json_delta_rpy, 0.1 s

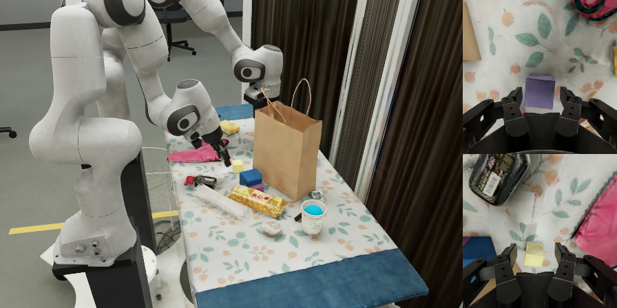R 376 43 63, 34 8 -94, -26 96 -2, 55. L 565 199 74, -5 -2 -100, -39 92 0, 56. Camera 200 -1069 818, 15 82 -55, 98 -18 0

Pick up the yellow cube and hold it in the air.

{"right": {"position": {"x": 6.4, "y": 0.9, "z": -6.1}, "rotation": {"roll": 0.3, "pitch": -0.7, "yaw": -2.7}}, "left": {"position": {"x": -9.9, "y": -1.8, "z": 4.9}, "rotation": {"roll": -1.7, "pitch": 1.5, "yaw": 3.0}, "grip": 0.64}}
